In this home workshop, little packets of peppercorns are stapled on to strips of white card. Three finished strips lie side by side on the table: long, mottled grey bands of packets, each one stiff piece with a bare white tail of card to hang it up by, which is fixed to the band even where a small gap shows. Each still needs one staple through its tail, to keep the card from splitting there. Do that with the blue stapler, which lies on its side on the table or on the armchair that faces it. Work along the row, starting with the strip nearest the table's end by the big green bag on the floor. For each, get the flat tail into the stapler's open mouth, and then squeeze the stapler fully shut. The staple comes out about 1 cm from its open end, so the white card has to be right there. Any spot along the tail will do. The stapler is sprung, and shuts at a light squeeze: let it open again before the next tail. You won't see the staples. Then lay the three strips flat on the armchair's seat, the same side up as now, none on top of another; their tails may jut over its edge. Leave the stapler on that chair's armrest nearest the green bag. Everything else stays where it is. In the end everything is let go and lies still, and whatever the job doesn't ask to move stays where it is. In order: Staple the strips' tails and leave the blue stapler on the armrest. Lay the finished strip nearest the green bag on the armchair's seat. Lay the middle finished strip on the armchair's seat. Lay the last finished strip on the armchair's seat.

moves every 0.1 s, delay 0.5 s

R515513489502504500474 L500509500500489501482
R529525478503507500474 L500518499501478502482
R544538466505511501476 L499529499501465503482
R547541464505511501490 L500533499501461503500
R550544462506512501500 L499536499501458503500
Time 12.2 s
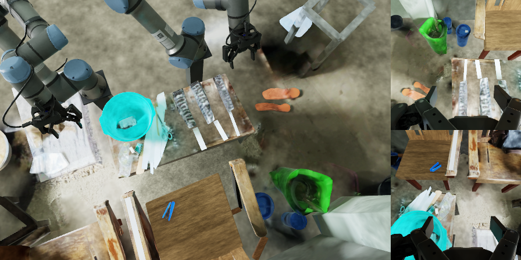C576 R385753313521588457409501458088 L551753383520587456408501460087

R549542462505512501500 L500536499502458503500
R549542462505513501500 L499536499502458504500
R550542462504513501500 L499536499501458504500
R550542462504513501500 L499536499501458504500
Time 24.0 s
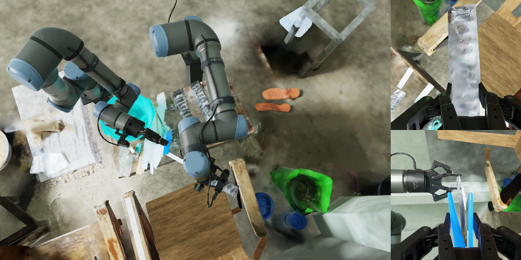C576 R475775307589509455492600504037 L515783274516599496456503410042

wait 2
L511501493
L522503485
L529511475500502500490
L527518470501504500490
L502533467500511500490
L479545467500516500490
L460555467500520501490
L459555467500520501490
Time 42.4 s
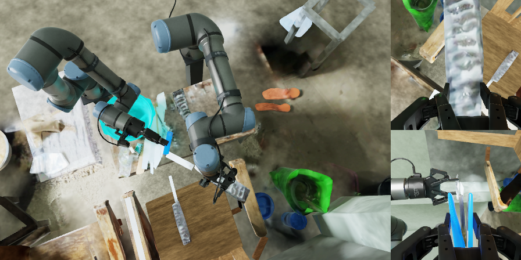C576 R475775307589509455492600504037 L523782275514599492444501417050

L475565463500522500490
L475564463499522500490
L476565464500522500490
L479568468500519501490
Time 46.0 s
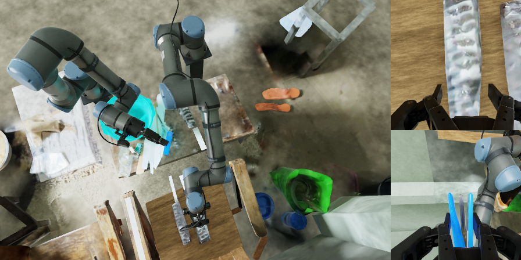C576 R475775307589509455492600504037 L505878238503599483403499475073

L526449549500472500500
L523453553500468500500
L519455556500464500500
L511464558500460499500
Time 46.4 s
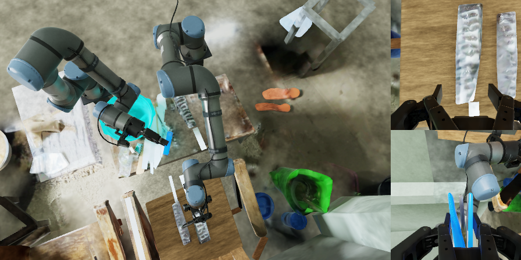C576 R475775307589509455492600504037 L509856249506599484409499459073

L505472557500458499500
L498482555501456498500
L493487552501456499500
L488494550501456498500
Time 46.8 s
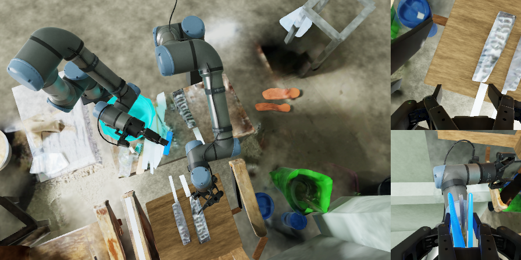C576 R475775307589509455492600504037 L516840265510599487428499431073

L486497549500457498500
L484500548500456498500
L484500548500456499500
L484500548501456499500
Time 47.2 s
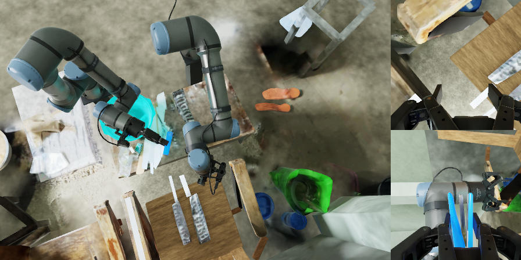C576 R475775307589509455492600504037 L517830286517598495474500403073

L484499548501457499500
L484500548501457499500
L483500548502456499500
L483500548502456500500
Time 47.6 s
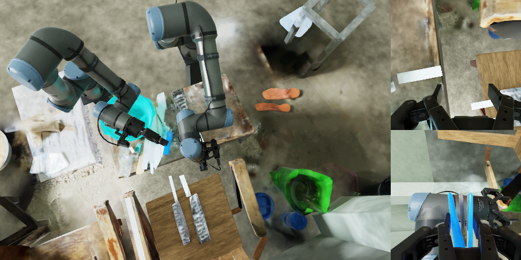C576 R475775307589509455492600504037 L512829303519598505530500405073

L484500547502456500500
L484500547502456500500
L484500547502456500500
L483501548502456500500
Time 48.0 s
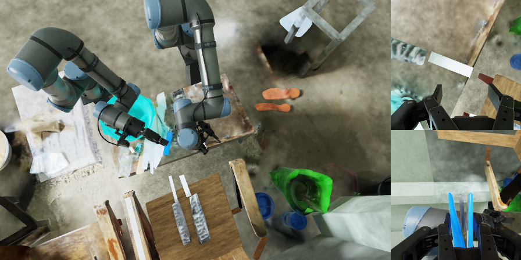C576 R475775307589509455492600504037 L506828321514598516576500435073

L483504548502456500500
L484520545502463500500
L484534542501469500500
L489539528501483500500
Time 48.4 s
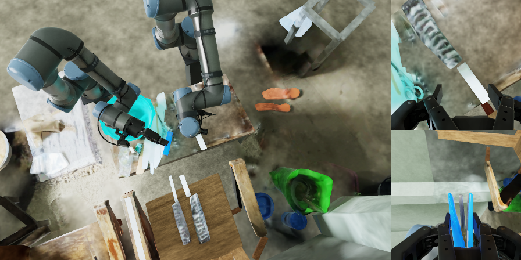C576 R475775307589509455492600504037 L500828338503597523599501486073

L493533516501492500500
L498519504
L499509503
hold
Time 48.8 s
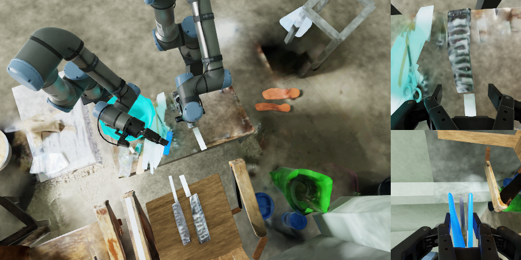C576 R475775307589509455492600504037 L494832355490597524593500537073

hold
hold
hold
hold
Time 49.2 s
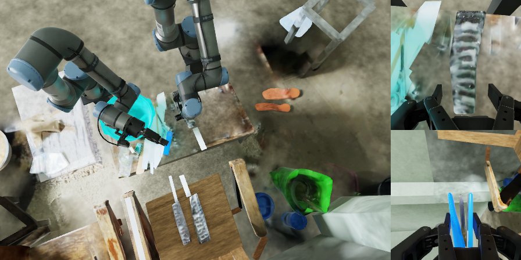C576 R475775307589509455492600504037 L491842361488597523588500547073

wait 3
L498511504
L497522508
L496528510
L496526509
L496522506
L496519505
L498511502499500500460
L499505501499500500460
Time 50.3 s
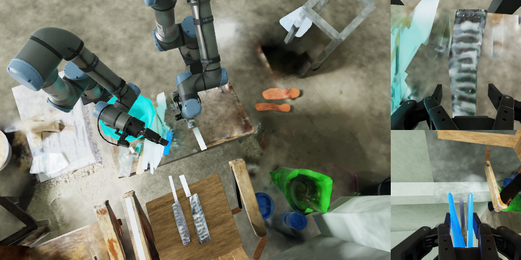C576 R475775307589509455492600504037 L491847363488596523588500547073

L500500499500500500460
L500499499500500500460
L500499499500500500460
L499500500500500500460
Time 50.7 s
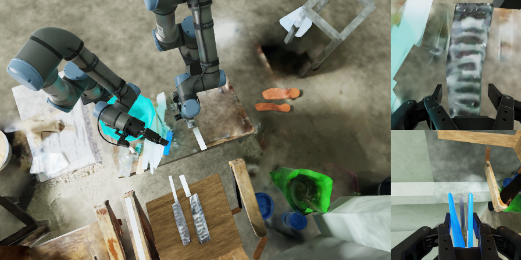C576 R475775307589509455492600504037 L489855365488596523588500547073

L499499500500500500460
L500499500
L500499499
hold
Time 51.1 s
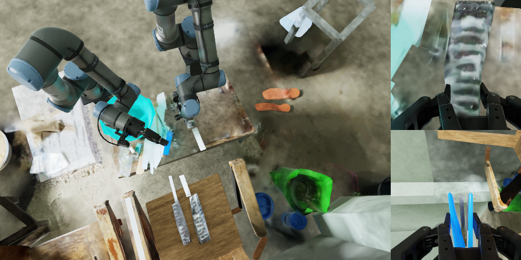C576 R475775307589509455492600504037 L489855365488597523588500547046

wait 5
L500487500
L500474500
L503451494499503500490
L506440489499507500490
L515436473499518500490
L521443462499527500490
L528455448499536500490
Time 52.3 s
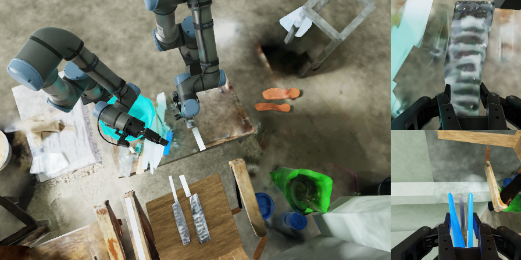C576 R475775307589509455492600504037 L489851365488596523588500547046

L530465444499539500490
L533471439499542499490
L533471439499542499490
L533471439499543500490
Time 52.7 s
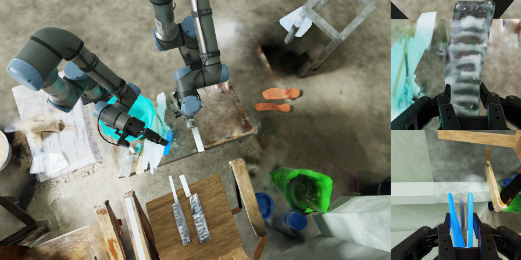C576 R475775307589509455492600504037 L492832359491597524594500534046

L532471439499542500490
L533471438499543500490
L533471438499542500490
L533471438500542501490
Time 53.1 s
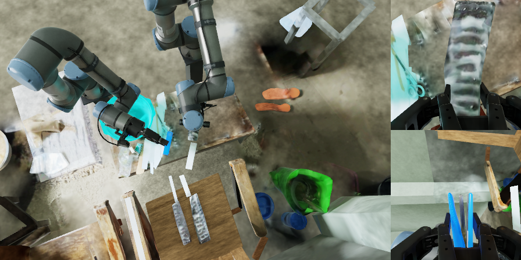C576 R475775307589509455492600504037 L504818338504597523599500484046

L533471438500542501490
L534471438500542501490
L533472439499542501490
L533471439499542501490
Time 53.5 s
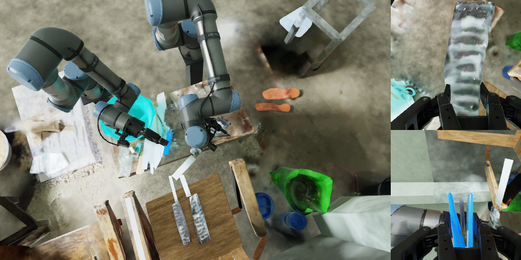C576 R475775307589509455492600504037 L517806312516598515572499430046

L532471438500543501490
L516472449500540501490
L499474460500537501490
L481483486500523501490
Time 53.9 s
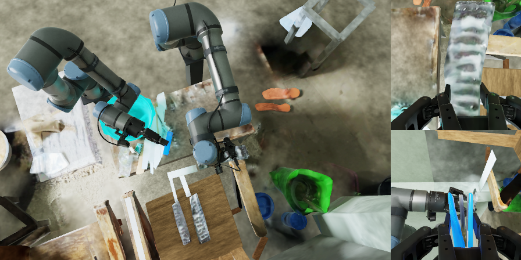C576 R475775307589509455492600504037 L527796292520598506532499405046

L474491501500511500490
L481499509
L492497503
hold
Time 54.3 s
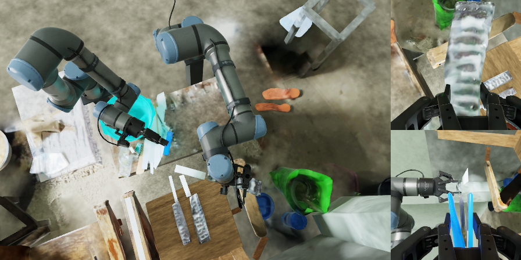C576 R475775307589509455492600504037 L536785271519598495480499402046

hold
L496501503
L492502505
L487501510
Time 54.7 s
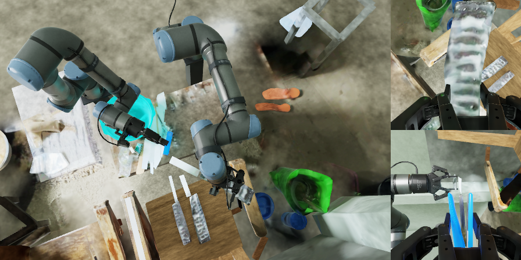C576 R475775307589509455492600504037 L529781270517598492465498406046

L486499513
L485498515
L486498515
L486498514
L486498514
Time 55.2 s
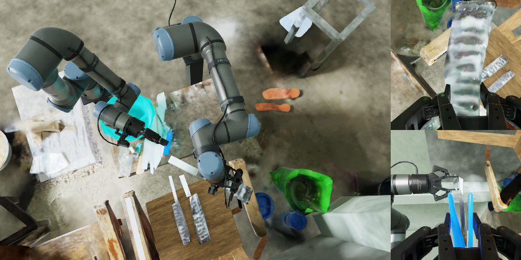C576 R475775307589509455492600504037 L527782271517598492465498406046

L491498509
L497499504
hold
hold
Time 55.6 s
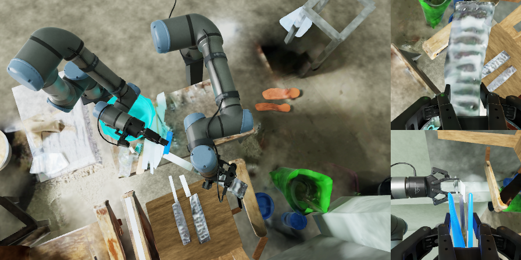C576 R475775307589509455492600504037 L521782277517598492465498406046

hold
R500500500500500500482
R500500500500500500482
R500500500500500500482
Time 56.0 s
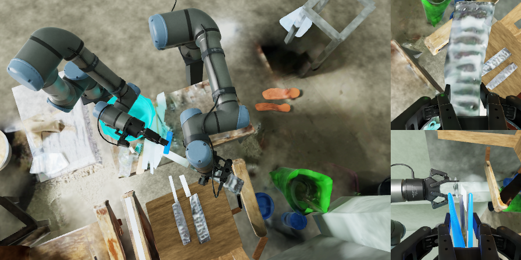C576 R475775307589509455492600504037 L518781279517598492465498406046

R500500500500500500490
R500500500500500500490
R500500500500500500490
hold
hold
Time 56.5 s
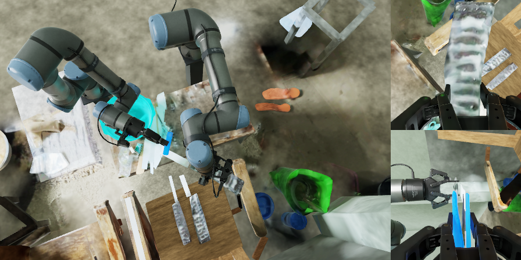C576 R475775307589509455492600504029 L519781279517598492465498406046

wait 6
R500500500500500500514
R500500500500500500508
R500500500500500500508
hold
hold
hold
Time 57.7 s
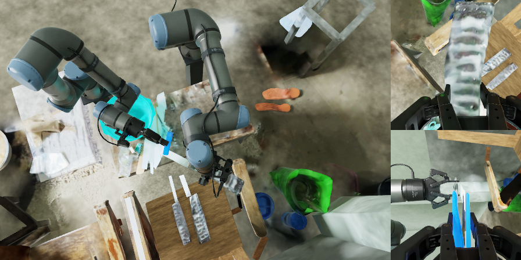C576 R475775307589509455492600504028 L519781279517598492465498406046

hold
hold
hold
hold
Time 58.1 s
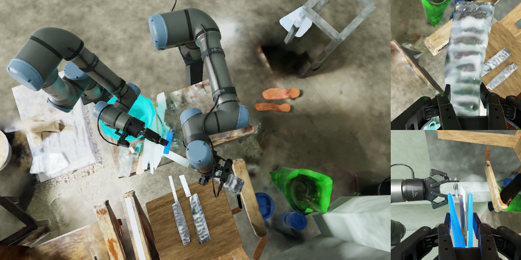C576 R475775307589509455492600504037 L519781279517598492465498406046

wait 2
L510501493
L521502486
L531508476501502500490
L533515472501504501490
L520536470501512501490
L507553472501518500490
L495567473501523500490
L493569472501524500490
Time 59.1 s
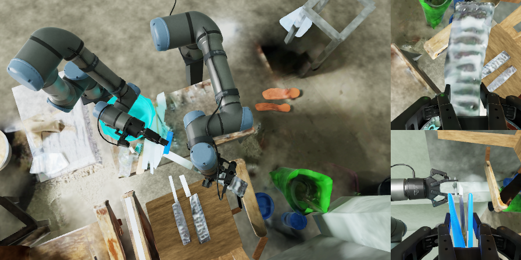C576 R475775307589509455492600504037 L523781276518598491465498406046

L492570472501525500490
L492570472502525500490
L492571474502524500490
L492572475501523500490
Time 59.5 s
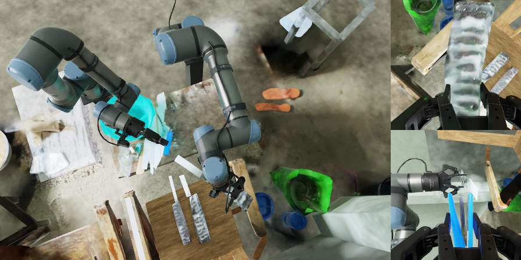C576 R475775307589509455492600504037 L530794266516598490450499413046

L493572478501519500490
L494573482501516500490
L496574487501511501490
L497575491500508501490
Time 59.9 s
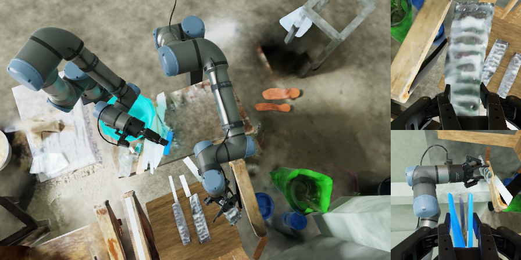C576 R475775307589509455492600504037 L528819256512598487426500433046

L498572496501504500490
L499567499
L499551501
L498540501
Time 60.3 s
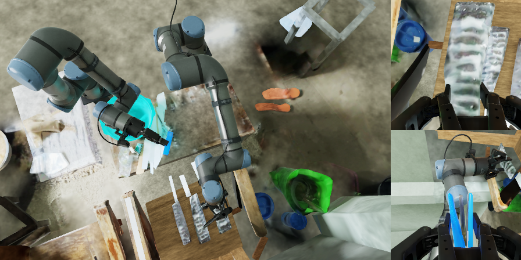C576 R475775307589509455492600504037 L526845248509598485412501452046

L498527502
L498523502
L498514502500500501524
L499508501500500501524
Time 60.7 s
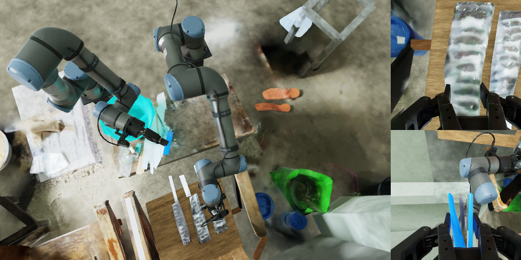C576 R475775307589509455492600504037 L526869246508598485410501457046

L499503501500500501524
L500502500500500500518
L499502500500500500506
hold
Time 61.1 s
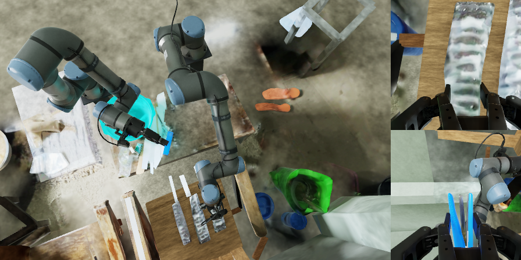C576 R475775307589509455492600504037 L525878246508598485410501457046

hold
hold
hold
hold
